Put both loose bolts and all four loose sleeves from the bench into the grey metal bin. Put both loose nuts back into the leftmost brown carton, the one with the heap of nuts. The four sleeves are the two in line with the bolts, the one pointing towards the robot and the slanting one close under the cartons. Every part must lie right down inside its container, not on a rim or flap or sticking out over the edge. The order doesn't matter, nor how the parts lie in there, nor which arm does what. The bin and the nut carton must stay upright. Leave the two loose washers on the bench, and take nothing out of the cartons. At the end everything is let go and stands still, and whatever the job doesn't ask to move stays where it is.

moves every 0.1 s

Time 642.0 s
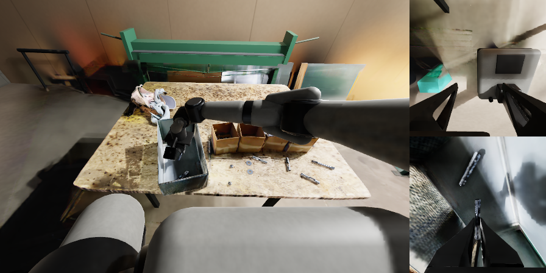C546 R479626346502600500402502521011e555545308 L459727274500599514600500501089e468608221

R493533499
R495525500
R495511500501499502516
R495503501501499502516
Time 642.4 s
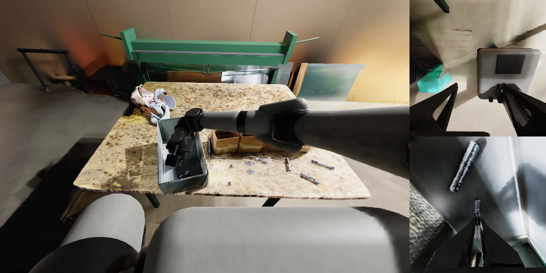C546 R478634346501600499402502521017e552550307 L459727274500599514600500501089e468608221

R497499502501500501514
R497499502
R498499503
R498499502
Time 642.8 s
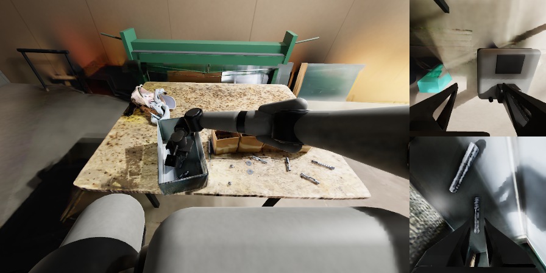C546 R478634346501600499402501521024e552550307 L459727274500599514600500501089e468608221

R498499502
R499499502
hold
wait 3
R500485500500503501500
